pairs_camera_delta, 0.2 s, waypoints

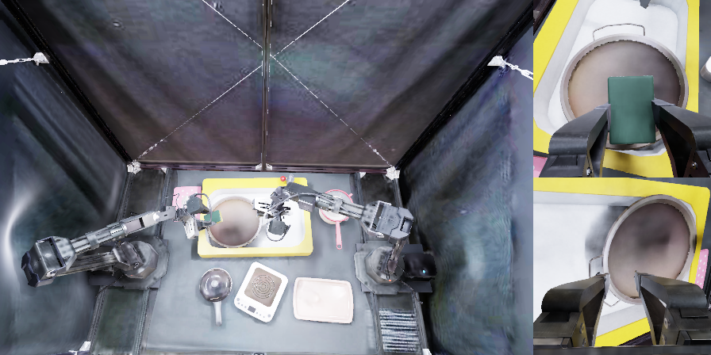R -16 147 1158, -43 50 76, -90 -21 -37, 26. L -202 152 1133, 75 9 66, 28 86 -43, 34. Camera 1241, 2 -44 -90

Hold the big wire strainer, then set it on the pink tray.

R: position x=+6 y=+3 z=+52 rotation rx=+2.6 ry=+3.7 rz=-8.3 grip=-1 | L: position x=+5 y=-4 z=-1 rotation rx=+0.5 ry=+0.0 rz=-2.3 grip=-34
